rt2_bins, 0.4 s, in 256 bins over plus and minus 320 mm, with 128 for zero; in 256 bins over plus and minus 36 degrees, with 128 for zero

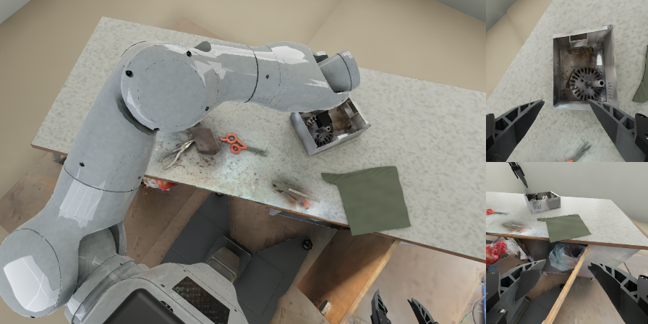R 260 -400 104, 74 32 -59, 42 -91 3, 79. L 591 46 139, 35 2 -94, -53 -82 -21, 79. Camera 181 9 757, 23 17 -96, 58 -82 -1

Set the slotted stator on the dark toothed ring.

0 128 128 128 128 128 128 0 125 107 125 146 120 124 0
